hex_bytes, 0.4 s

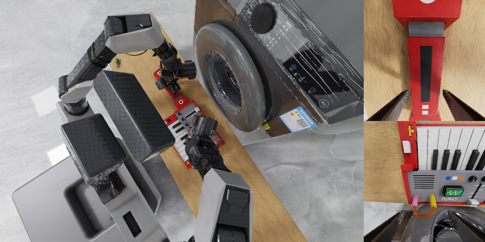R 115 700 98, 39 88 28, -58 0 82, 69. L -72 788 378, -15 97 21, -83 -1 -56, 54. Camera 1167, 0 97 23, 100 0 0

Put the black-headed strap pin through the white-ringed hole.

8008008008008008003797FC7F96CC8028007FE61D
